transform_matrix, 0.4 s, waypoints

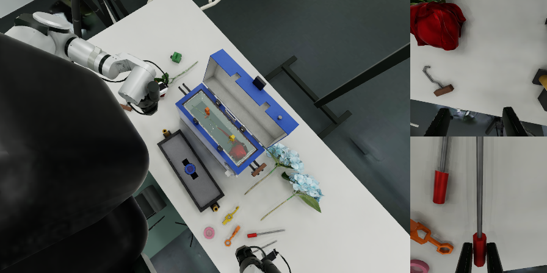R 151 -465 48, -3 1 -100, -21 -98 0, 14. L 168 270 127, -13 17 -98, 11 -98 -19, 61. Camera 202 -124 894, 12 18 -98, 82 -58 0
right matrix: 0.976 -0.215 -0.034 0.151 -0.214 -0.977 0.011 -0.465 -0.035 -0.003 -0.999 0.048; gripper: 0.014
left matrix: 0.985 0.110 -0.133 0.168 0.132 -0.977 0.170 0.270 -0.111 -0.185 -0.976 0.127; gripper: 0.061

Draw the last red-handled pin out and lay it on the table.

right matrix: 0.977 -0.211 -0.033 0.151 -0.211 -0.977 0.009 -0.465 -0.035 -0.002 -0.999 0.048; gripper: 0.000
left matrix: 0.957 -0.105 -0.270 0.084 -0.038 -0.970 0.241 0.266 -0.287 -0.220 -0.932 0.171; gripper: 0.062
